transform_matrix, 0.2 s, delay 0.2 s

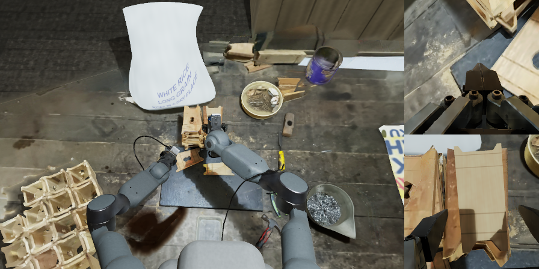R 742 8 259, 67 3 -74, 6 -100 1, 78. L 655 228 89, 66 -9 -74, -49 -80 -34, 0. Camera 55 27 1548, 44 3 -90, 4 -100 -1
right matrix: 0.743 0.058 0.666 0.742 0.050 -0.998 0.031 0.008 0.667 0.010 -0.745 0.259; gripper: 0.078
left matrix: 0.565 -0.490 0.664 0.655 -0.592 -0.801 -0.088 0.228 0.575 -0.344 -0.743 0.089; gripper: 0.000

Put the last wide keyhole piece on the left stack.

right matrix: 0.744 0.056 0.666 0.743 0.046 -0.998 0.032 0.008 0.667 0.007 -0.745 0.263
left matrix: 0.564 -0.490 0.665 0.655 -0.593 -0.801 -0.087 0.228 0.575 -0.345 -0.742 0.089
